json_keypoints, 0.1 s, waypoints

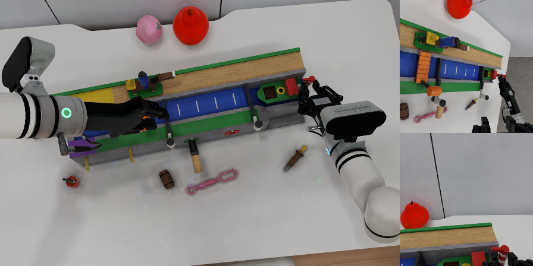R 445 -217 119, 86 6 -51, 6 -100 -2, 20. L 365 98 280, 9 -72 -69, 22 -66 72, 30. Camera 165 48 932, 25 -3 -97, -12 -99 0
{"right": {"points": [342.1, -224.3, 180.0, 443.9, -197.1, 119.2, 446.1, -236.8, 118.2]}, "left": {"points": [354.0, 184.2, 362.9, 370.7, 81.6, 298.0, 359.8, 114.5, 262.3]}}

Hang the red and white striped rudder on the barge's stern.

{"right": {"points": [332.1, -223.2, 189.9, 433.9, -196.1, 129.2, 436.2, -235.5, 128.3]}, "left": {"points": [340.7, 176.2, 351.1, 361.0, 80.4, 277.0, 349.6, 118.1, 243.3]}}
